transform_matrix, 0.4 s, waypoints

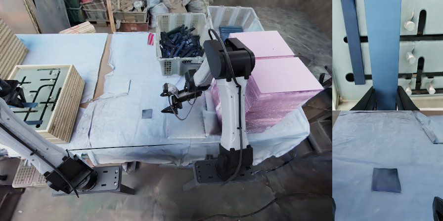R 355 -41 111, 0 86 -50, 100 -1 -1, 97. L 306 547 220, 3 4 -100, 100 -2 3, 21. Camera -74 0 768, 50 -7 -86, -7 -100 4
right matrix: 0.014 1.000 -0.001 0.355 0.504 -0.006 0.864 -0.041 0.864 -0.012 -0.504 0.111; gripper: 0.097
left matrix: 0.023 0.999 0.027 0.306 0.999 -0.024 0.040 0.547 0.041 0.026 -0.999 0.220; gripper: 0.021

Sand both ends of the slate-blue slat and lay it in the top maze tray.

right matrix: 0.025 1.000 0.003 0.356 0.510 -0.015 0.860 -0.041 0.860 -0.020 -0.510 0.110; gripper: 0.098
left matrix: 0.017 1.000 -0.016 0.300 0.999 -0.016 0.036 0.551 0.036 -0.017 -0.999 0.172; gripper: 0.000
